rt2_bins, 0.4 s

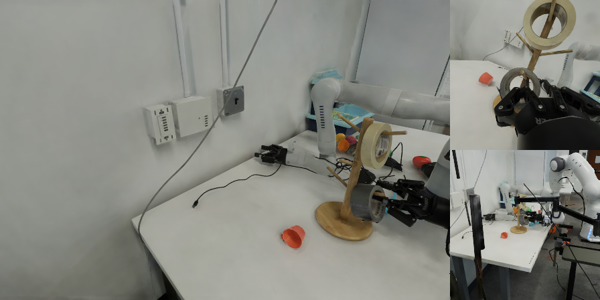R 554 -176 139, 98 19 4, 17 -92 37, 43. Camera 428 471 551, 70 -55 -45, -64 -77 -5

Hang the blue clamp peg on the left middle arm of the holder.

0 128 128 128 128 127 128 132
